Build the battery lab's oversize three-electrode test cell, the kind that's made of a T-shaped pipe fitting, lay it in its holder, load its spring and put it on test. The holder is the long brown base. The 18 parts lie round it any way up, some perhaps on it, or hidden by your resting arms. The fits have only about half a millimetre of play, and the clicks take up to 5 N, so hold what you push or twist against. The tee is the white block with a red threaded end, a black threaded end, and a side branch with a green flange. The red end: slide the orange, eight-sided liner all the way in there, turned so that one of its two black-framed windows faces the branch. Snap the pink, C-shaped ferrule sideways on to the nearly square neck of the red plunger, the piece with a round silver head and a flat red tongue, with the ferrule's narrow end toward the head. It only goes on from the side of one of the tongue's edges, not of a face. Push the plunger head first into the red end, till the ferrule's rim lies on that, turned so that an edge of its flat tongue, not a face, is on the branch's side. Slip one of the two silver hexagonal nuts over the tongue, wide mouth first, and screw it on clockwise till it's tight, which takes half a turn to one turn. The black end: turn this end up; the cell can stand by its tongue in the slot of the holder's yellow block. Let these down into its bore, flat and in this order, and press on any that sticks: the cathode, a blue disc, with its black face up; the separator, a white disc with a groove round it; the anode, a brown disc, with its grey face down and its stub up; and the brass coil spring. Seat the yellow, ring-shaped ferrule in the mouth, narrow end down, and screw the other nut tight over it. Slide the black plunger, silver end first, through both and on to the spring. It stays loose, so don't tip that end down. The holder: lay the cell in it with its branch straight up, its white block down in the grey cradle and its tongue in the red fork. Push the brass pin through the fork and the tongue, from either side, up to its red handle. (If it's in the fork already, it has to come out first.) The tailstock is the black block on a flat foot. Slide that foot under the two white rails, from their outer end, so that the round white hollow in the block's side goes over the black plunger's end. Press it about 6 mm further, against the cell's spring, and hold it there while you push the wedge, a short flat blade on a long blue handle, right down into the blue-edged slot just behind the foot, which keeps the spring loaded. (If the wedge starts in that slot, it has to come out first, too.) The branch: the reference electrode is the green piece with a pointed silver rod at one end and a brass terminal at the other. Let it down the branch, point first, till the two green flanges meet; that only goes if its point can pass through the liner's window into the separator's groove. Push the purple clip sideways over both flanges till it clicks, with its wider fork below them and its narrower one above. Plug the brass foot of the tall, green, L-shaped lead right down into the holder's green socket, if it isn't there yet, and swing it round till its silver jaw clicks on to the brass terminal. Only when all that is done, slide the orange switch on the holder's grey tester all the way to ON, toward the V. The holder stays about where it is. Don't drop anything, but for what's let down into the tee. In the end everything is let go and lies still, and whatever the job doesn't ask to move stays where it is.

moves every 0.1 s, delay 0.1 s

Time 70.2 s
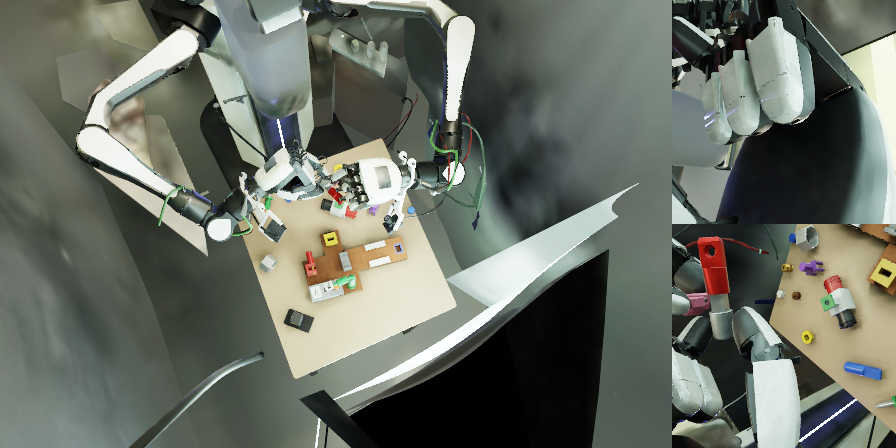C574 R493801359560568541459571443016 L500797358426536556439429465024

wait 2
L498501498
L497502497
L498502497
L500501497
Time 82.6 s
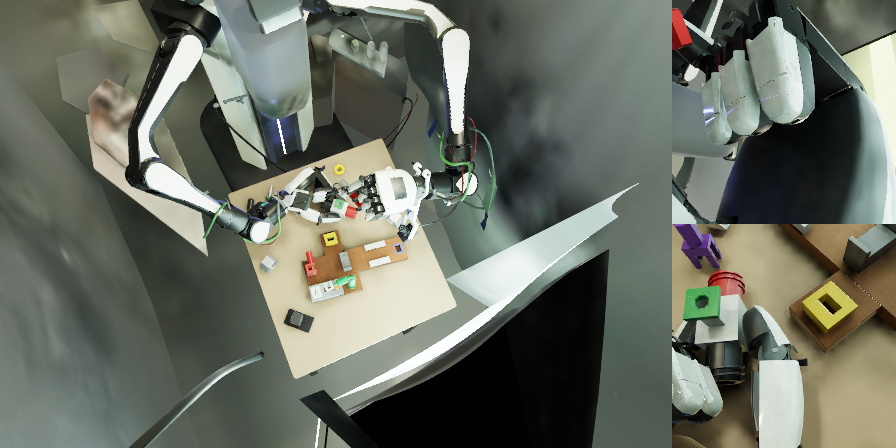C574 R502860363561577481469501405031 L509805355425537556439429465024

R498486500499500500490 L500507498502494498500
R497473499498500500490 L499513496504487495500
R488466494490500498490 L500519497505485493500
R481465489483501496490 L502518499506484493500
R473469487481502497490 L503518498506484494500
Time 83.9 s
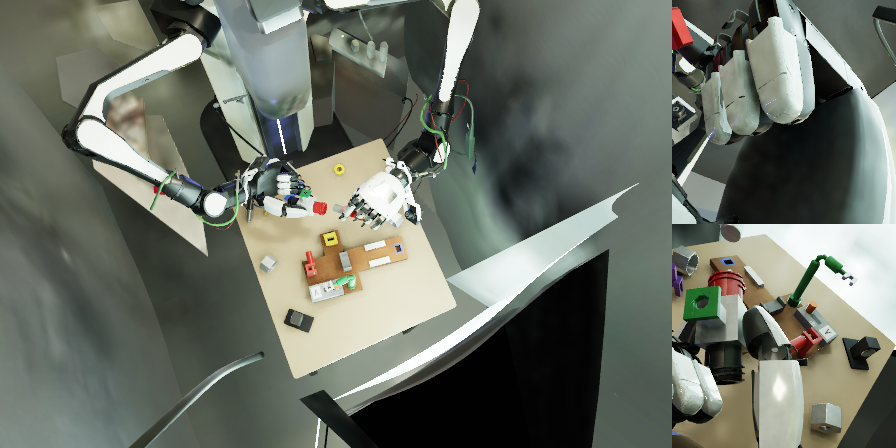C574 R482834356565552445465456417031 L508822348414548516458449425024

R499498498 L497511503504492496500
L493507505502498499500
R501498500 L493504504
L493504504501499499500
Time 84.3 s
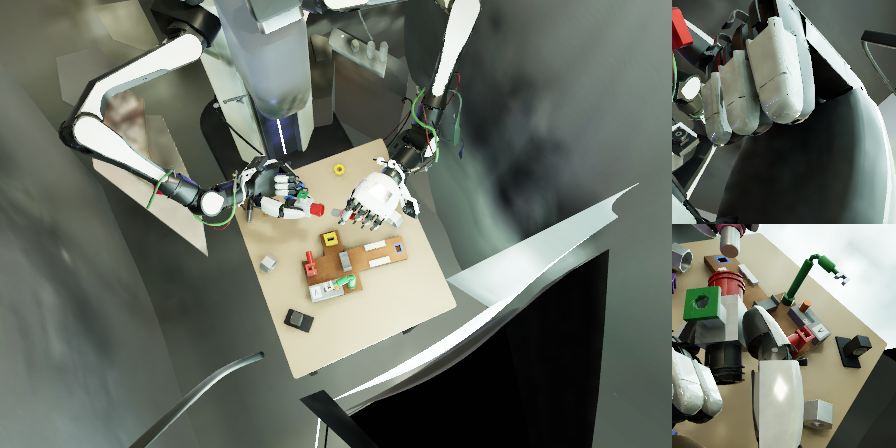C574 R481834356564552443465454418031 L507826348414551509464453419024

L493505503
L492505504
L492504503
L493504503
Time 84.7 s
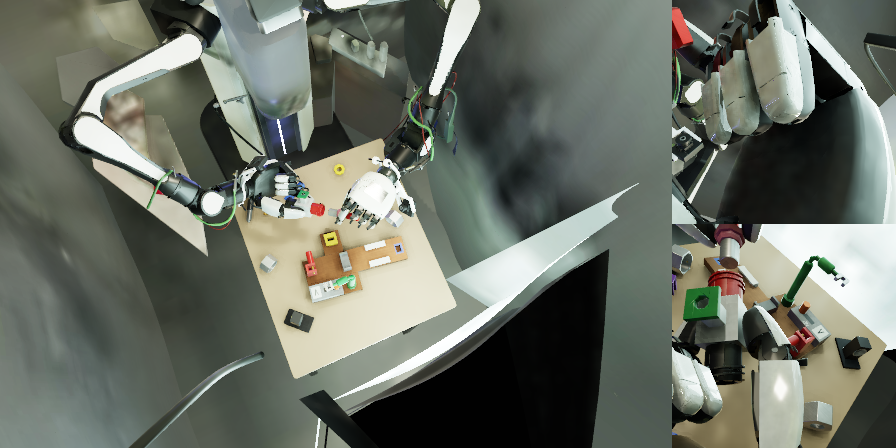C574 R481833356564552443465454418031 L505827349415552508465454419024

L495502502
L498502502
hold
hold
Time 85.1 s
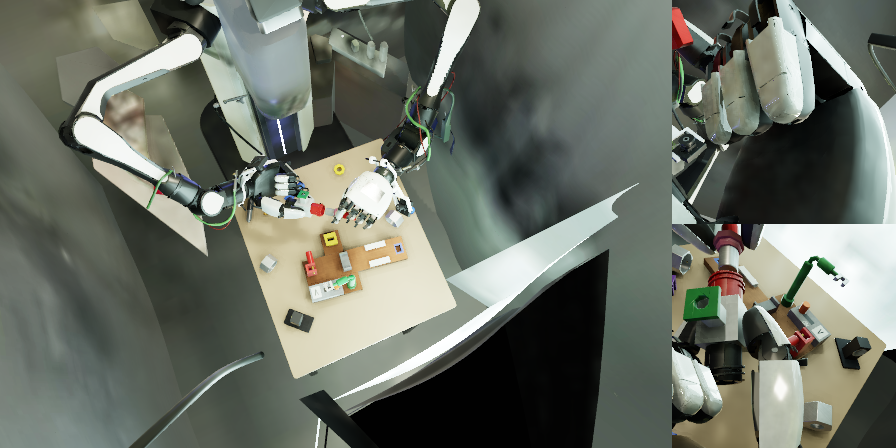C574 R481833356564552443465454418031 L503827350415552508464454418024

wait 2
L497502501
L495503502
L492503503
L491503504
L491503503
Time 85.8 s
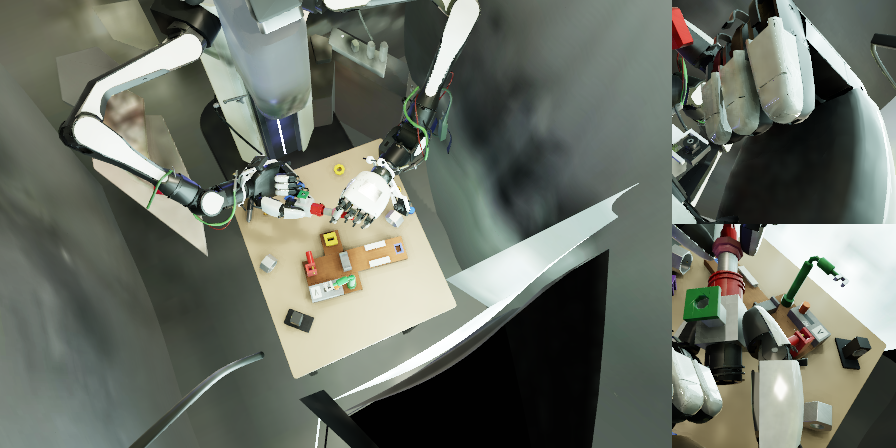C574 R481833356564552443465454418031 L502828350415552508464454419024

L491502503
L493501502
L493502503
L493502503
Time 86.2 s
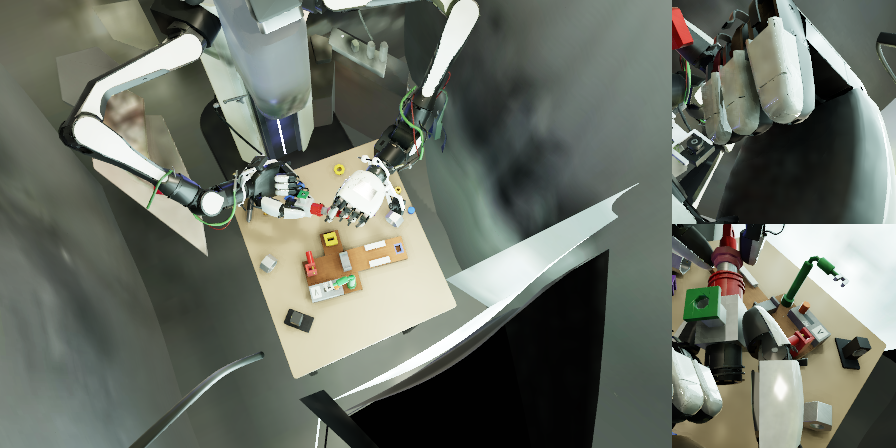C574 R481833356564552443465454418031 L499829351415552508464454419024

L494502502
L496502502
hold
hold
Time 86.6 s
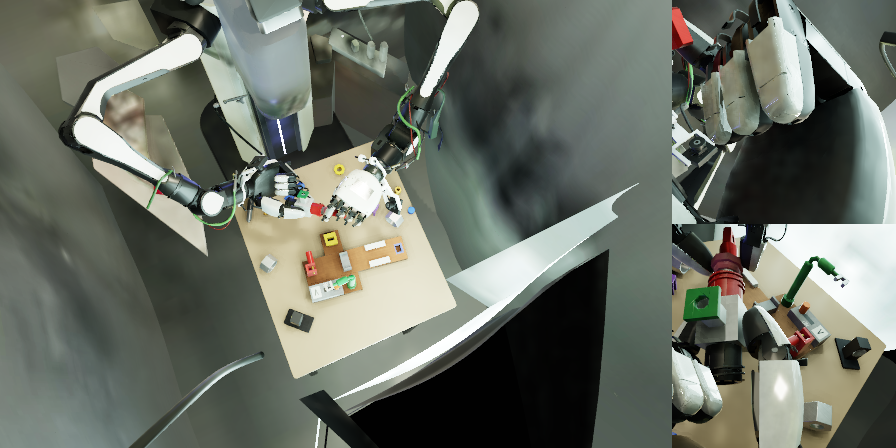C574 R481833356564551443465454418031 L497829351415552508464454419024

hold
L497501501499500500500
L495501501497501501500
L494501502
L494501502
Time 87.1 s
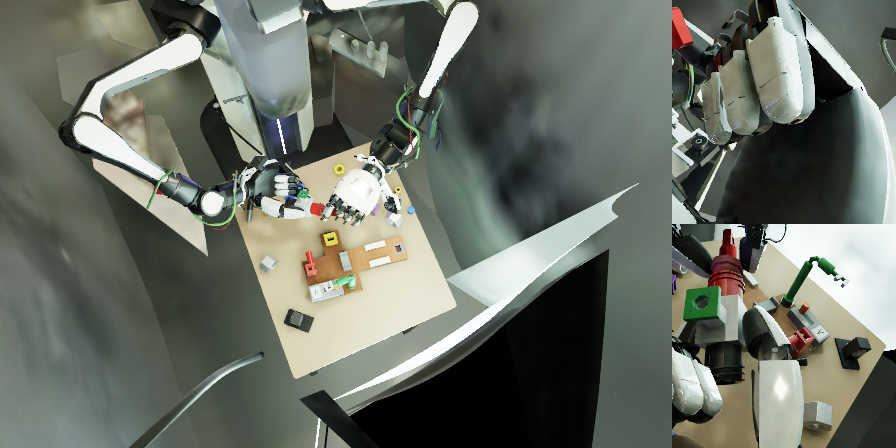C574 R481833356564551443465454418031 L496829352415551507464452420024

L494501502
L494501502
L493501502
L494501502
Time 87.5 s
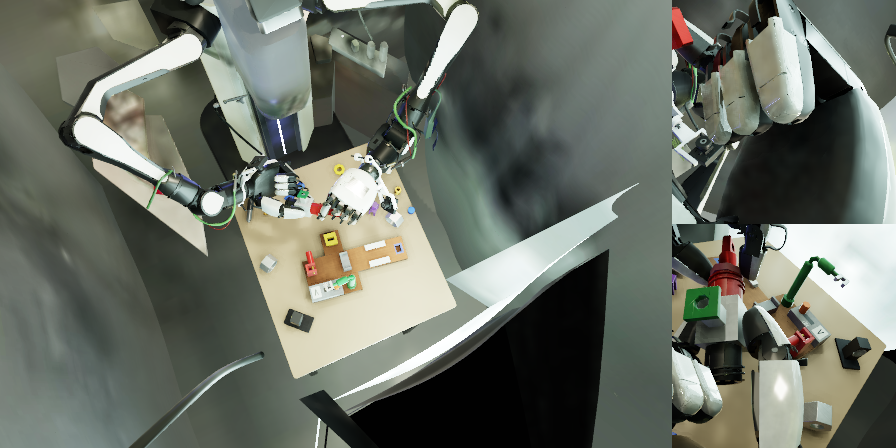C574 R481833356564551443465454418031 L495830352415552507464452420024

L495501502
L495501502
L496501502
L496501502
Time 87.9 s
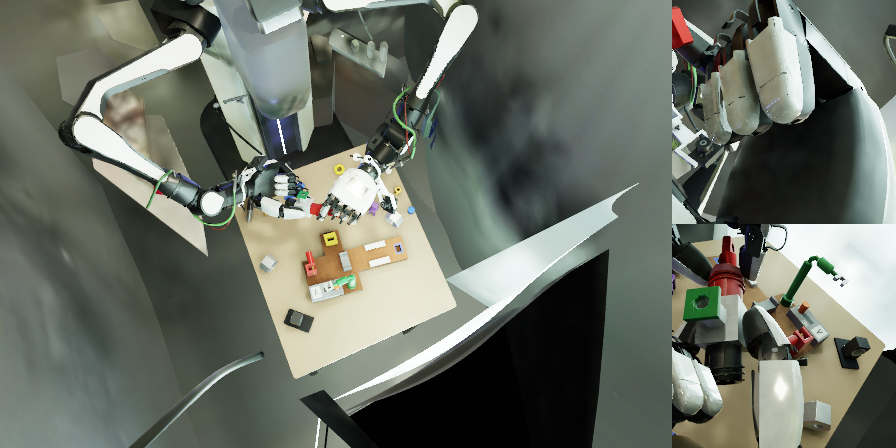C574 R481833355564551443465454419030 L495830352415552506465451420024

L496501502
L496501502
L497500502
L497500501
L498500501
L498500501
L498500501
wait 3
L500499499500500500520
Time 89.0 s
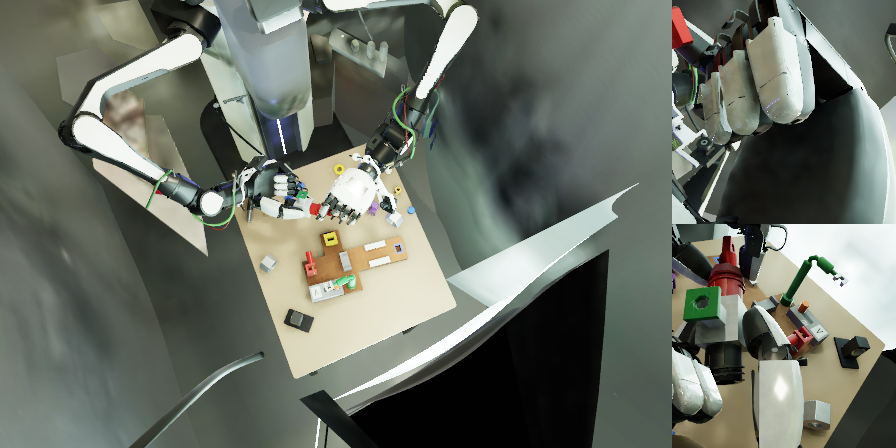C574 R481833356564552443465454418030 L494830352415552506465451420024

L501499498500500500520
L514493497500500500511
L529488494500499500508
L539478494501495498523
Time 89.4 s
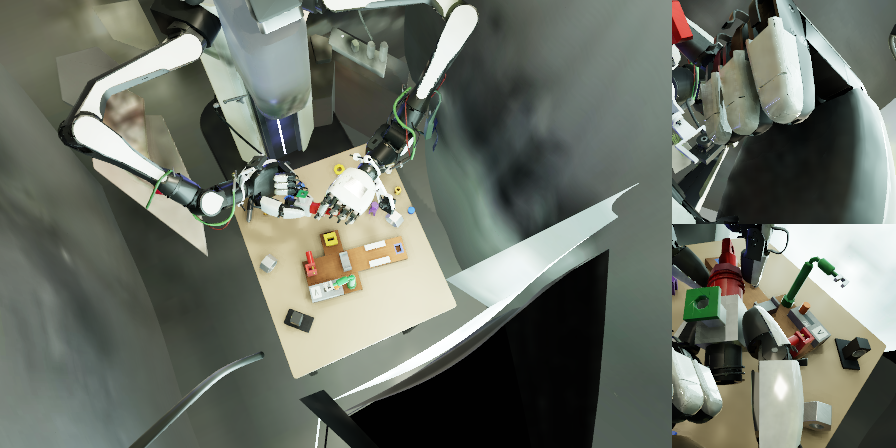C574 R481833356565551444465454418030 L494829353414550511463452420031

L545470494503491497522
L547470497507487496517
L545473500511485496511
L541480502513484497507
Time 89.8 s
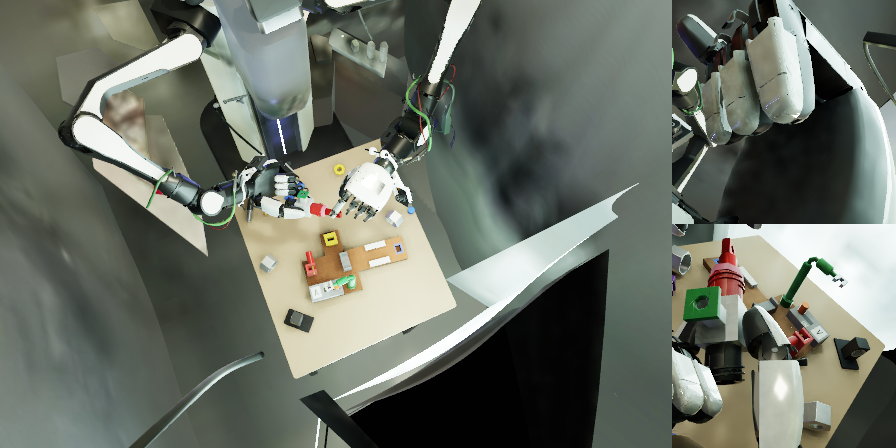C574 R481833356564551443465454419030 L504820354414549510468461414048

L539484502512484498505
L536490503512484500505
L535493502512483500500
L533498503512483501500
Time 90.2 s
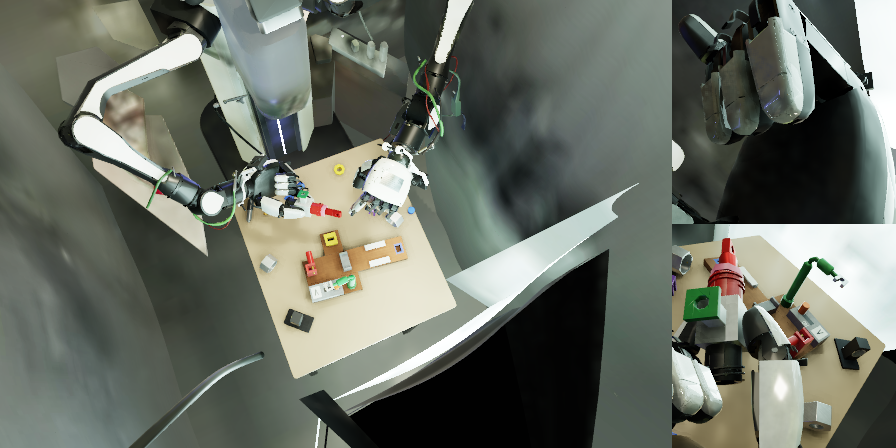C574 R481833356564551443465454418030 L513816356413548505483479404050

L531500503512484501500
L529504504513484501500
L527506504513484501500
L526509504513484502500
